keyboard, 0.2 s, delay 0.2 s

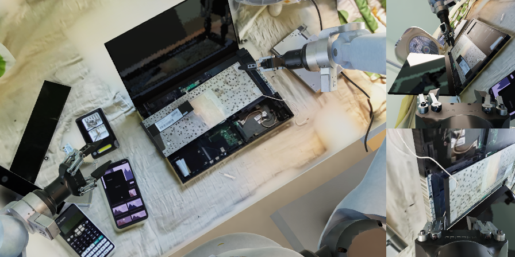R 141 1186 547, -79 60 13, -60 -70 -39, 41. L -213 1126 297, 63 31 71, 20 82 -53, 68. Camera 1225, 0 95 30, 100 0 0

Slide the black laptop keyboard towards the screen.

R> a9 s7 x1 L> d8 f1 w3 i1 e6 j5 x7
